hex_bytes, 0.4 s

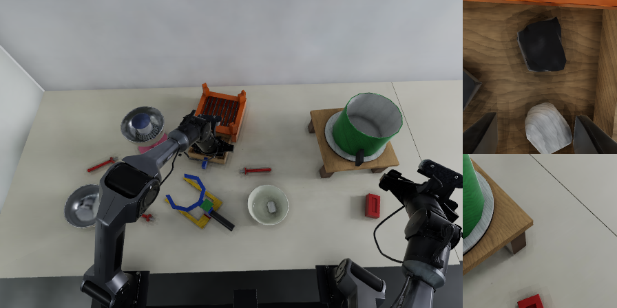R 446 631 220, 44 66 61, 81 0 -58, 100. L -69 822 417, 14 98 16, 97 -10 -23, 47. Camera 857, -1 90 44, 100 1 0

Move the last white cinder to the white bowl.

8008008008008008000007F97FF7FA7EE7FE7EAB46
